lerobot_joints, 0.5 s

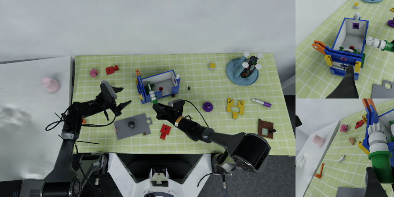R joints 51 89 -26 2 -40 43, 255 2 150, 61 71 -34, 39 -64 -66, 22. L joints 2 64 -46 -62 55 89, 270 144 252, 46 -70 -54, -85 -52 -5, 64. Camera -4 -1 999, 33 5 -94, 0 -100 -6
{"right_j1.pos": 51.4, "right_j2.pos": 89.1, "right_j3.pos": -26.1, "right_j4.pos": 1.7, "right_j5.pos": -39.9, "right_j6.pos": 42.9, "right_grip.pos": 22, "left_j1.pos": 2.0, "left_j2.pos": 63.9, "left_j3.pos": -45.8, "left_j4.pos": -62.0, "left_j5.pos": 55.3, "left_j6.pos": 88.8, "left_grip.pos": 64}

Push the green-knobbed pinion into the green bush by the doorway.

{"right_j1.pos": 61.1, "right_j2.pos": 98.8, "right_j3.pos": -22.1, "right_j4.pos": 19.1, "right_j5.pos": -42.8, "right_j6.pos": 34.7, "right_grip.pos": 10, "left_j1.pos": 2.0, "left_j2.pos": 63.9, "left_j3.pos": -45.8, "left_j4.pos": -62.0, "left_j5.pos": 55.3, "left_j6.pos": 88.8, "left_grip.pos": 64}
